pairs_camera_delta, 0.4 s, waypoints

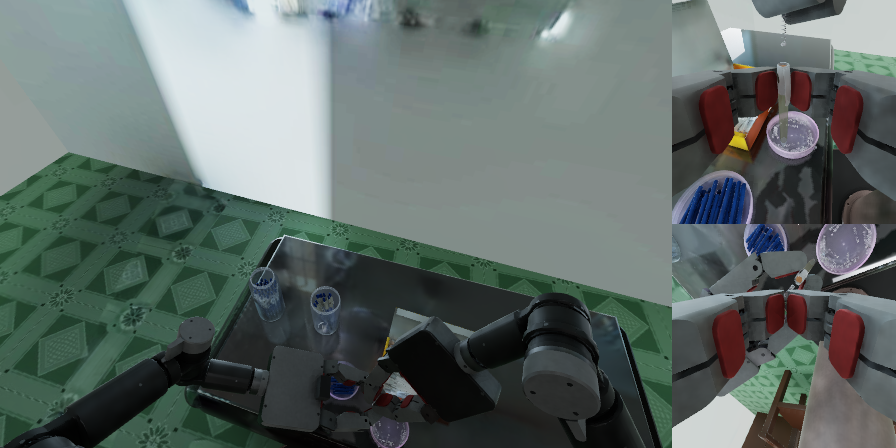R 79 359 654, -44 60 67, 64 73 -24, 12. L 102 396 706, 93 29 25, -5 74 -67, 13. Base. Camera 927, 1 -67 -74

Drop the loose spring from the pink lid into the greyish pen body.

R: position x=+0 y=+3 z=+2 rotation rx=-0.1 ry=+0.1 rz=+0.0 grip=-1 | L: position x=+0 y=+0 z=+0 rotation rx=+0.0 ry=+0.1 rz=+0.1 grip=-1 | base forward=+0 left=+0 turn_left=+0.0
